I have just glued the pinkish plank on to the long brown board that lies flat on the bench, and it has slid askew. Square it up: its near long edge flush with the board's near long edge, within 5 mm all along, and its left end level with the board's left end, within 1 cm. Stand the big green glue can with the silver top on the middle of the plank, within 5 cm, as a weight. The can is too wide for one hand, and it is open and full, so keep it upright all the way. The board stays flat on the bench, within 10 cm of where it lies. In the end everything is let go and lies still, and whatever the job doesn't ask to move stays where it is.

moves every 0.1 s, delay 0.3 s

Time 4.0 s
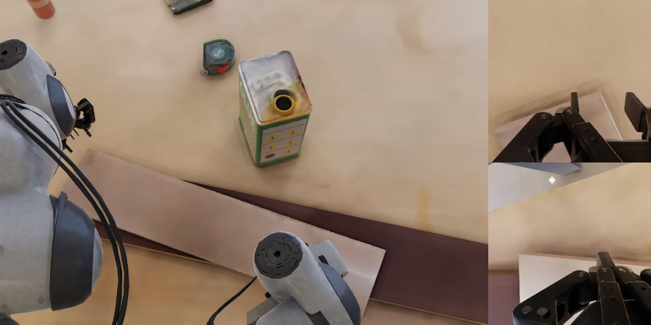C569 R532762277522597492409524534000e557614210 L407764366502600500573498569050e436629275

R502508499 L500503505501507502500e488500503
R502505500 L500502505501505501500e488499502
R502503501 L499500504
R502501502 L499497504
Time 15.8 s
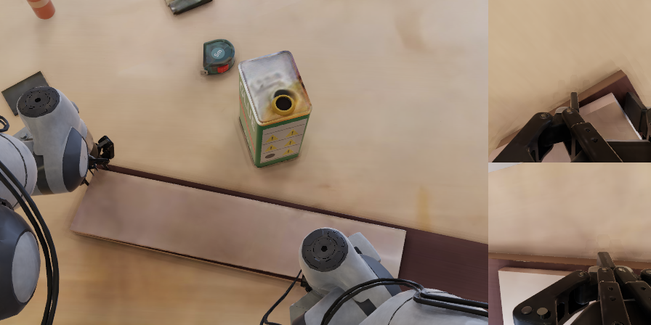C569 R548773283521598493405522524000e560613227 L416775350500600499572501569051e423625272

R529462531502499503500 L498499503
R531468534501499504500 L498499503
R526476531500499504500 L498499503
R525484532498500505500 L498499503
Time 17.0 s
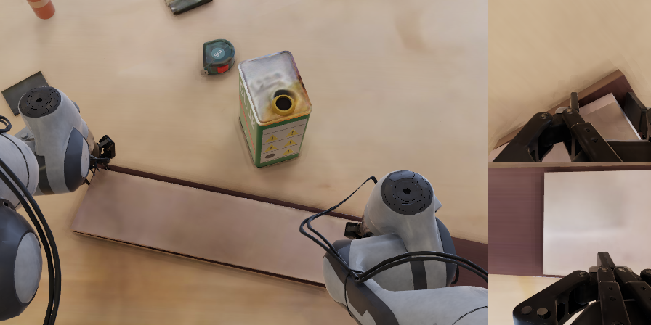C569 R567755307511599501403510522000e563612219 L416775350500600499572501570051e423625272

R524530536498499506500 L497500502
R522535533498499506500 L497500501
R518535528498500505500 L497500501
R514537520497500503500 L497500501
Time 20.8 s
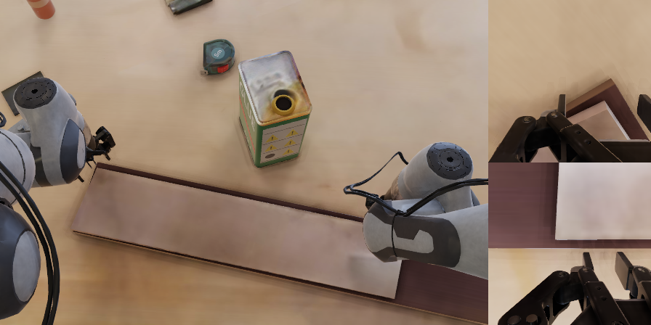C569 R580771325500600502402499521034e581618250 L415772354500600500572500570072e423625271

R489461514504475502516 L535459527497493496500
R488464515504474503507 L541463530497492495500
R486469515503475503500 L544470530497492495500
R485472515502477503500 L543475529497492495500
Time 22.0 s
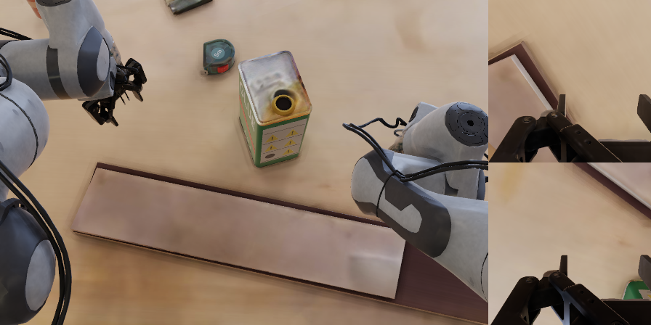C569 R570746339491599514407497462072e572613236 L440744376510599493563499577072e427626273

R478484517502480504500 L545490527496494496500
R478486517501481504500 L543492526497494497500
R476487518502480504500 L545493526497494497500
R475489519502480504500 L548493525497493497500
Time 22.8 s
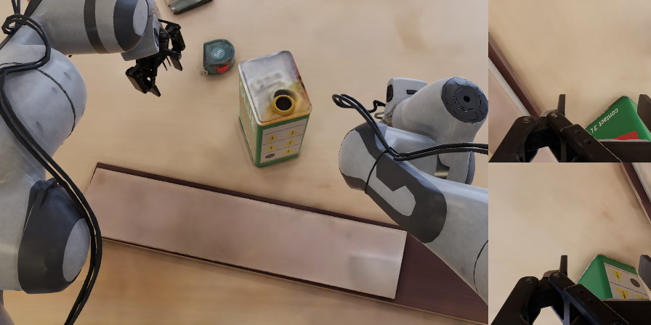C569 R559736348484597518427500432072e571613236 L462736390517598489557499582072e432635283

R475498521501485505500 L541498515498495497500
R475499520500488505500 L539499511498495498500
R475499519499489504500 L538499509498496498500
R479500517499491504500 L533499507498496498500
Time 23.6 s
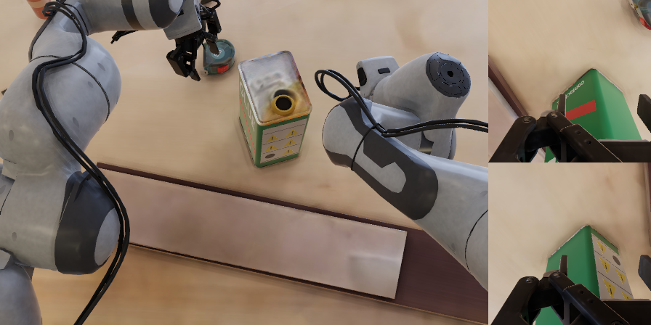C569 R547733356476595518448503415072e572614241 L482733397523597487551500586072e438645291

R488503511498498502500 L520501498
R489503511498498502500 L519501498
R490503511497499501500 L519501498
R491503511 L518502498
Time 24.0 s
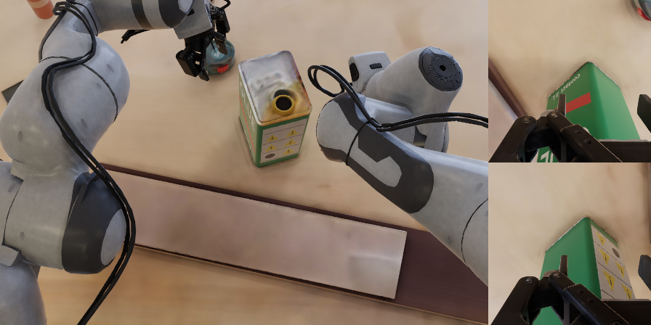C569 R544732358475595518449502414072e572615243 L486733396523596486551500586072e439646291

R493504509 L515502499
R494504508497500501500 L512502500
R496504506497500502500 L510502500
R497503506 L510502501
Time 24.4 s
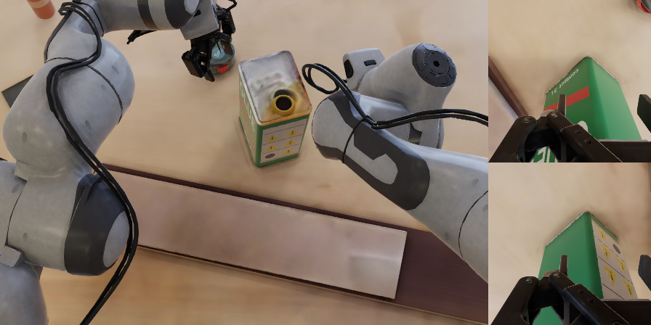C569 R542732359474595517450503413072e572616245 L489733396523596486551500586072e440646291

R497503505 L509503501
R497503505 L507502501
R497503505 L506502501
R497503505 L506502501
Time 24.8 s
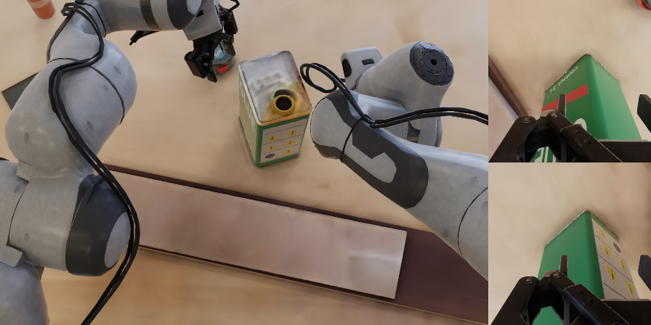C569 R541733360474595517450502413072e572616246 L490733396523596486551500586072e440646291

R497502505 L506501501
R498502505 L506501501
R499502504 L505501501
R500501503 L504501501
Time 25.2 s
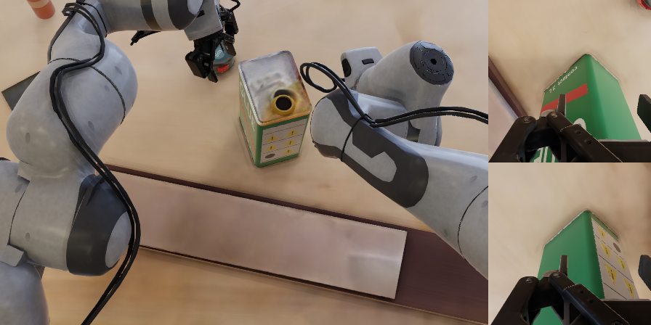C569 R541733360474595517451502413072e572616246 L490733396523596486550500586072e440646291

L504501501
L503501501
L502501501
hold
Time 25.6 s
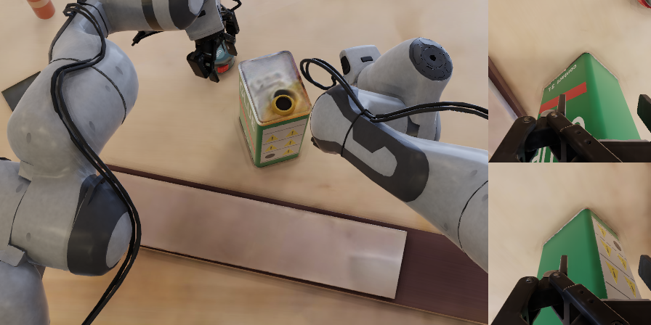C569 R540733361473595516451500413072e573616247 L491733396524596486550500587072e441647291

L500501502
L499501502
L499501502
L499501502
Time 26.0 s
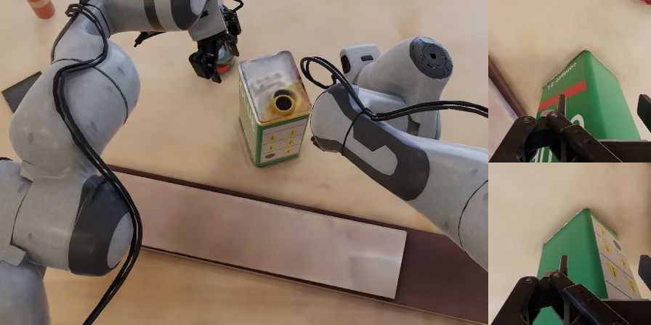C569 R540733361473595515450500413072e573617248 L492733395524596486550501587072e441647291

L499500502
L499500502
hold
hold
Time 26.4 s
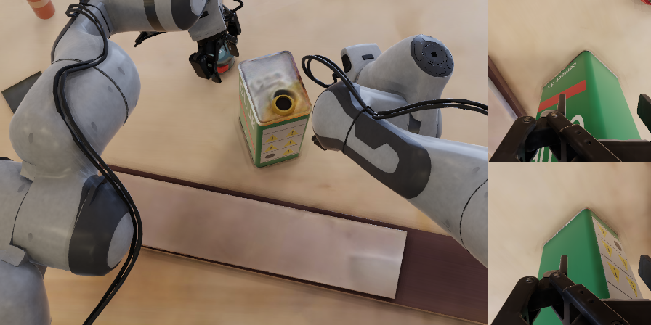C569 R540733361473595515450499413072e573617248 L492733395524596486549501587072e441647291

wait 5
R495500504500499499500 L505500495500499500500
R490499508500497499500 L510499490500497500500
R482499512 L516500486
R477500514 L519500482
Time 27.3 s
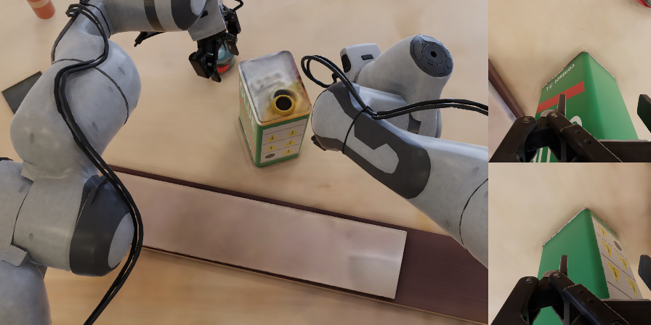C569 R540733361473595515450499413072e573617248 L492733396524596487549500587072e441647291

R475502514 L519498480
R476503513 L517496480
R479503512 L513495482
R482502511 L509495483
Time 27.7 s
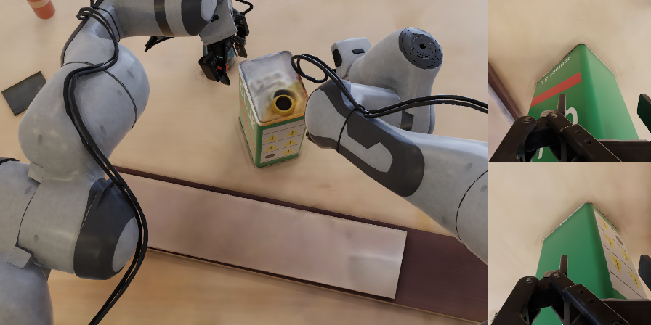C569 R537732364474595515452500412072e573618250 L497734395524596488547500588072e443647291

R485502509 L506495485
R487502508 L504495486
R488501506500500501500 L505495486498500499500
R489501506501500502500 L508495485
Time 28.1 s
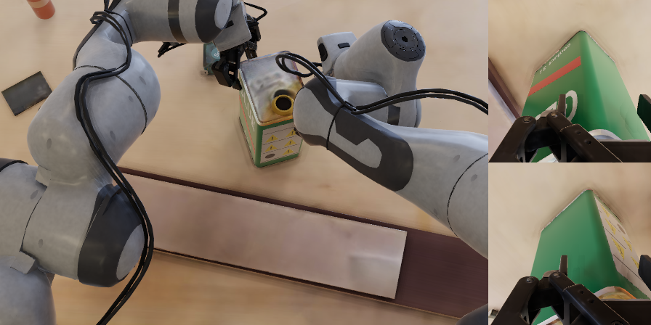C569 R531733366473595514453500412072e573619254 L502734392524596488547500588072e445646289

R491500505 L508495485
R490500505 L511495483498500498500
R488500506 L513495482497500498500
R488500506 L514495482497500498500
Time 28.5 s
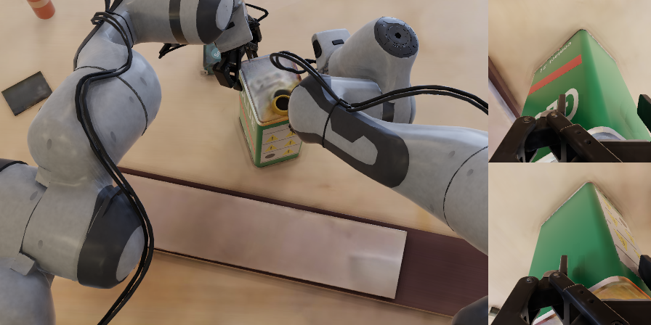C569 R529733368473595514453500412072e573620255 L503734391524596488547500588072e445645289

R488500506 L514495482497500498500
R488500506 L514495482497500498500
R488500506 L514495482497500498500
R488500506 L514495482497500498500
R489500506 L513495482497500498500
R490499507 L513495482497500498500
R490499507 L514495482497500498500
R491499507502501502500 L514495482497501498500
R492499507502501502500 L514495482497501498500
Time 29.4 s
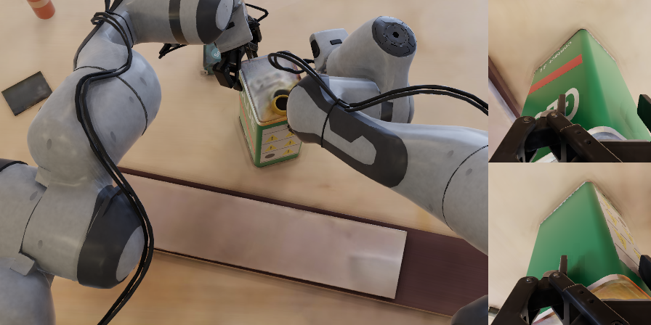C569 R528733368473595514453500412073e573620255 L503734391524596488547500588073e445645289

R492499507502501502500 L514495482497501498500
R492499507502501502500 L514495482497501498500
R492499507502501502500 L514495482497501498500
R492499507502501502500 L514495482497501498500
R492499507502501502500 L514495482497501498500
R492499507502501502500 L514495482497501498500
R492499507502501502500 L514495482497501498500
R492499507502501502500 L514495482497501498500
R500500500500500500500 L500500500500500500500
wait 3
R501500499 L498499499
R502500499 L496498498500501500500
R503500498 L496496495
R504500498 L497495493499502500500
R505500497 L498495492
R506500496 L499495491
R506500496 L499495491
R506500497 L499495491
R506500496 L499495491
R506500496 L499495491
R506500497 L499495491
R506500497 L499496491
R506500497 L498497493
R506500497 L498498495
R506500496 L497500497
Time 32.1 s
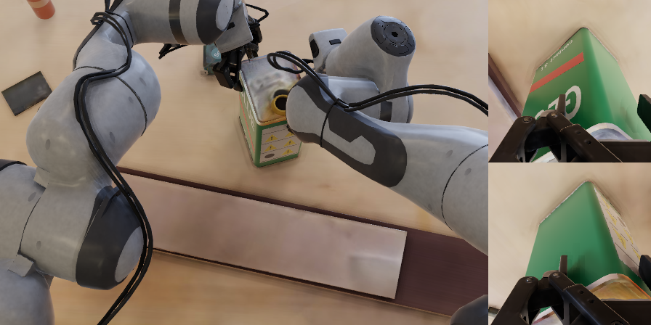C569 R528733368473595514453500412073e573620256 L503734390524596487548500588073e445645288

R506500496 L497501498
R506500497 L496501499
R506500497 L496502500
R506500497 L496502500
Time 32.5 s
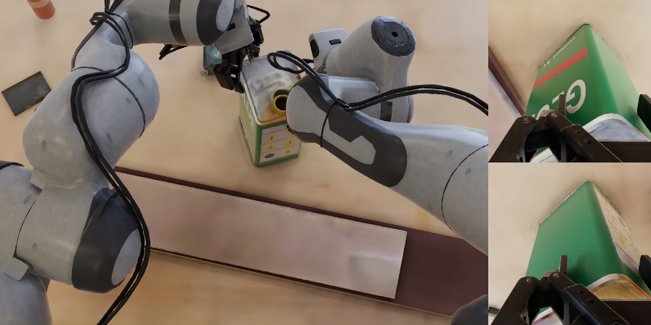C569 R528733368473595514453499412073e573620256 L503733389524596487548500588073e445643288

R506500497 L496502500
R506500497 L496502500
R506500497 L496502500
R506500497 L496502500
R504500496 L496501500
R501499496 L496501501
R499499495 L498500501
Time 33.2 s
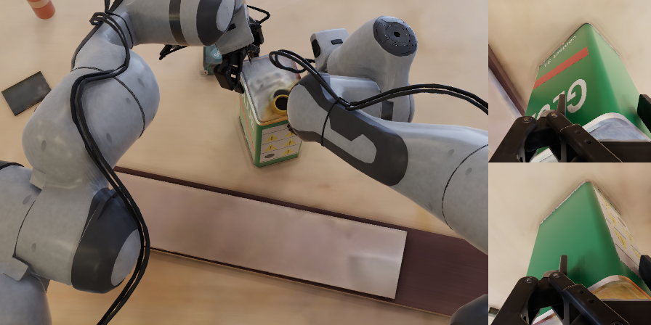C569 R529733368473595514453499412073e573620256 L503733389524596487548500588073e445643288

R499499495 L499500501
R499499495 L499500500
R499499495
R499499495
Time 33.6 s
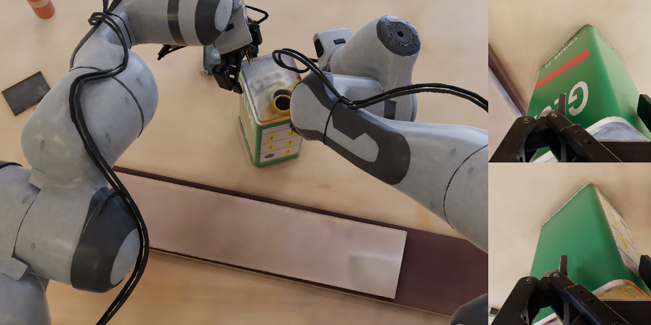C569 R530733368473595514453499412073e573620255 L503733389524596487548500588073e444643288

R499499495
R499499496
R499499497
hold
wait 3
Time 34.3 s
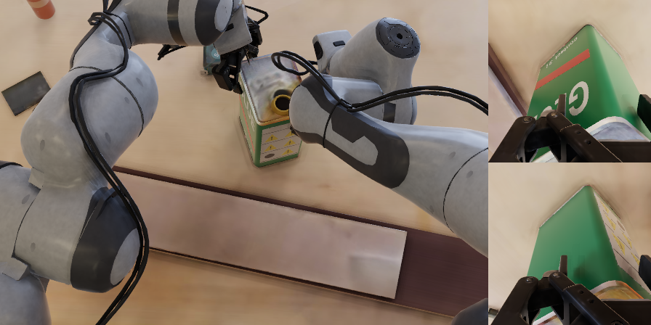C569 R530733367473595514453500412073e573619255 L503733389524596486548500588073e444643288

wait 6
R498501503500502500500 L502500500
R496502504500503501500 L504500499
R493501505501503501500 L507500497500501499500
R491501505501503501500 L510500496
R489501506500503502500 L512499494499501498500
R488501506500502502500 L515499493
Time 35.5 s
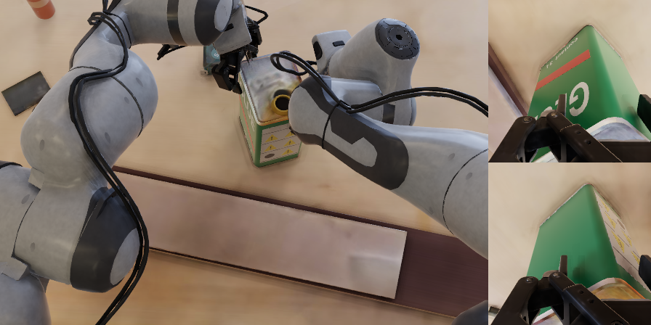C569 R529732367473595515453500412073e572619254 L503733389524596486549500587073e444643288

R487501508500502502500 L519499490498501497500
R484499510501502503500 L522500488497501496500
R481497513502502504500 L526499484496501495500
R478495517503502504500 L530498480495501495500
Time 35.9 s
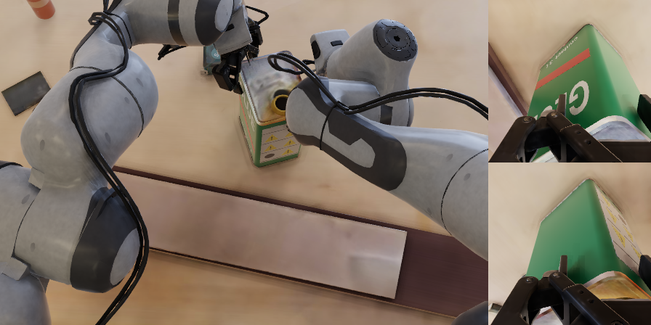C569 R528732368473595516452501412073e572619254 L503733389524596486549500587073e444643288

R476491522504502505500 L533496476494501494500
R473487527506502505500 L537494472493501493500
R472483531507503506500 L539491468492502492500
R470478536509503506500 L541488465491502492500
R470474537509503506500 L541484465491502492500
R470470539510503506500 L542480465491502492500
R470468538510503507500 L542478465491502492500
R470465538510503507500 L541475465492503492500
R470462538510503507500 L542472465492503491500
R471458538510503506500 L542469465492503491500
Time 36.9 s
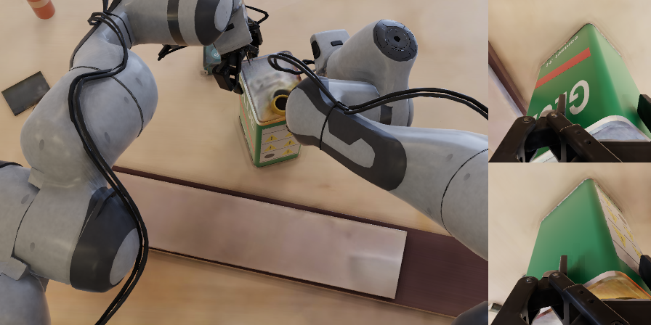C569 R528732368472595516452501412073e572619254 L503733389524596486548501588073e444643288

R471454536510503506500 L542465462492503491500
R471450533509503506500 L541461460492504492500
R469447527509503506500 L539459454492504492500
R470451526508503506500 L540463453492504492500
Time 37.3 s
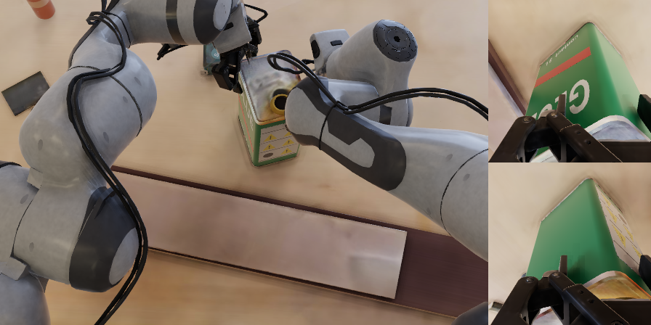C569 R527731368472595517451501413073e572619254 L503732389525596486547501588073e444643288

R469451521508503506500 L539463449492504492500
R470456522508503506500 L540469449492504492500
R468456515507502506500 L537468442491504493500
R469458517507502506500 L538471444491504493500
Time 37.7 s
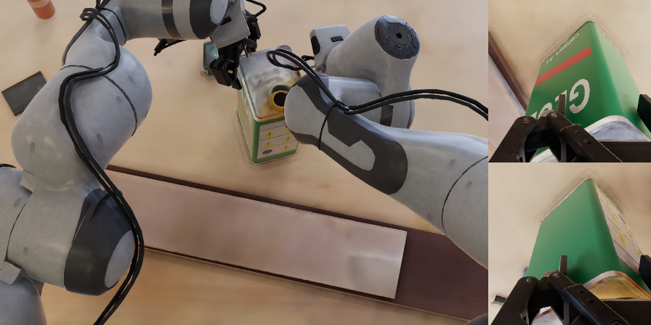C569 R527727367472594518451502413073e571618251 L502727388525596487547500588073e443641286

R468456512507502506500 L536469439492504493500
R469458516508502506500 L538471443492504492500
R471460520508502505500 L539473447493504492500
R469458513508502505500 L537472441493504492500
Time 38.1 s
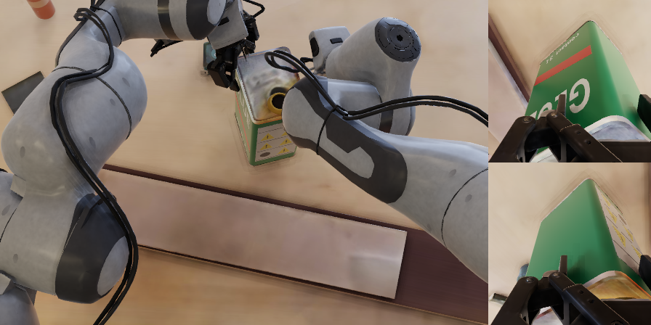C569 R525725364471594518451502413073e570617248 L501725385525596486547501588073e442638284

R470460517508502506500 L538474444493504492500
R468457509508502506500 L535471437494504492500
R470457514508502506500 L537473442494504492500
R468456507508501506500 L534471435494504492500
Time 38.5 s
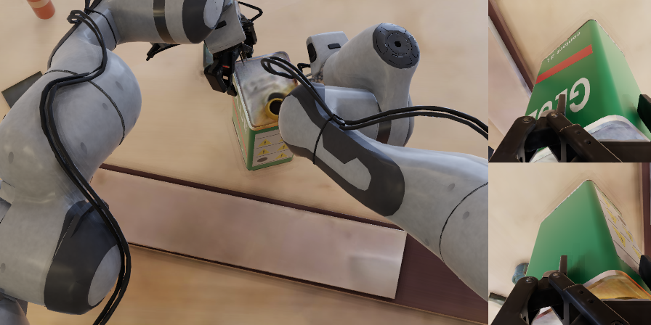C569 R524723360472594517451501413073e569615243 L500723381524596485547502588073e441635281

R470458513509501505500 L536474441495504492500
R468457507509501505500 L533473435495503492500
R470458513509501505500 L535475442495503492500
R468458507508502506500 L533475436495503492500
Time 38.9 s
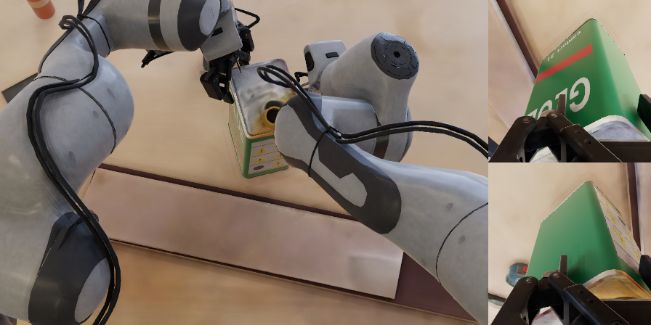C569 R522721355471594517451501413073e568614238 L498721376524596484547503588073e440631276

R470459514508502506500 L535477442495504492500
R468459508508501506500 L533477437495504492500
R467460502509501506500 L531478432495504492500
R468461508509501506500 L533478437495504492500
